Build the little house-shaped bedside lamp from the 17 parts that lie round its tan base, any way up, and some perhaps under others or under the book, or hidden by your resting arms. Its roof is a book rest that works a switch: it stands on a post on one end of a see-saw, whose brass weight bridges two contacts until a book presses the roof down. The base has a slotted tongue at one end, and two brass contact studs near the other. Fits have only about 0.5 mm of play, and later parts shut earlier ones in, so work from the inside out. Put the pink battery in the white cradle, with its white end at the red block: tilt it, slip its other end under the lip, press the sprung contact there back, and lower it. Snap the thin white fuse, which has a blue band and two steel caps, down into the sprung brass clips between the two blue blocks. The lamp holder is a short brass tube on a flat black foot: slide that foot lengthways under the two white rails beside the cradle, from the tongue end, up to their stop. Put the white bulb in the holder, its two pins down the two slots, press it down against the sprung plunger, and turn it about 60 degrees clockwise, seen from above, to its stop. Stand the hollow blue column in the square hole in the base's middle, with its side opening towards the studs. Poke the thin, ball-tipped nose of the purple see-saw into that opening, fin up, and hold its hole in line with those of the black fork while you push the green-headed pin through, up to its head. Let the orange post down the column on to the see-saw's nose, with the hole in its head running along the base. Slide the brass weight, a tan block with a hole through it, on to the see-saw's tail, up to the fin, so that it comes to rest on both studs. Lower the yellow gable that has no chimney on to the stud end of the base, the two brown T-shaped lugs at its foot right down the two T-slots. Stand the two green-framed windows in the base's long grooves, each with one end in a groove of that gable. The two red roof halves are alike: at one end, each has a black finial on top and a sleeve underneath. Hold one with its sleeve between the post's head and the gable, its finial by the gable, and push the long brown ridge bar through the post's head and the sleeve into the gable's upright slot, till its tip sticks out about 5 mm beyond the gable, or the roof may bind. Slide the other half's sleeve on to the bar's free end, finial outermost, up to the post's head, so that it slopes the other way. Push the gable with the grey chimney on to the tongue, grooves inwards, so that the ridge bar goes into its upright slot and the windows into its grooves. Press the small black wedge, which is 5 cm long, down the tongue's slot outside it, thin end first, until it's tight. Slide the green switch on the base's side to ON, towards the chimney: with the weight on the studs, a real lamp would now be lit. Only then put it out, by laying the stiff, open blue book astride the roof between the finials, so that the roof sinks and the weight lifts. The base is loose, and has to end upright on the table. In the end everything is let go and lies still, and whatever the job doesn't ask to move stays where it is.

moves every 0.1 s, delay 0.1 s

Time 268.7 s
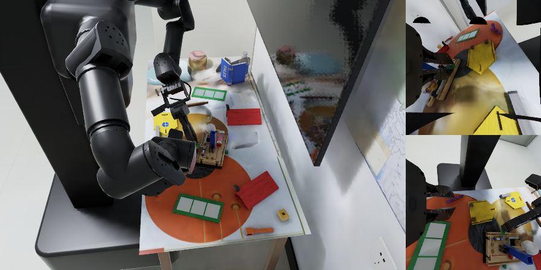C546 R462738421472589537595530499030e465619338 L493742472540575447519550585012e467638570

R491503490513491496500
R492504490513490495500
R492505490513490495500
R493505490513491495500
